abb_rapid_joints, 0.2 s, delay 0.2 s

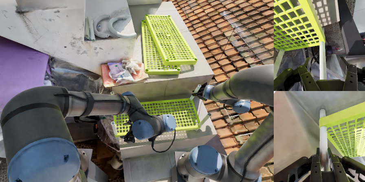R joints -109 -110 -130 -29 138 90, 441 -389 150, 25 70 -67, -95 32 -1, 19. L joints -146 -101 -124 -81 120 32, 167 57 164, 13 70 -70, -99 16 -2, 70. Camera -153 -29 1019, 57 2 -82, 3 -100 0
T_ROB_R: MoveAbsJ [-108.6,-109.8,-130.1,-28.8,138.1,89.6], vmax, fine, tool0;
T_ROB_R: g_MoveTo 19.2;
T_ROB_L: MoveAbsJ [-146.1,-100.7,-123.7,-81.5,119.6,31.7], vmax, fine, tool0;
T_ROB_L: g_MoveTo 69.7;

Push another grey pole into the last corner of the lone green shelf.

T_ROB_R: MoveAbsJ [-109.2,-109.8,-129.6,-29.6,138.0,88.8], vmax, fine, tool0;
T_ROB_R: g_MoveTo 0.0;
T_ROB_L: g_MoveTo 70.1;
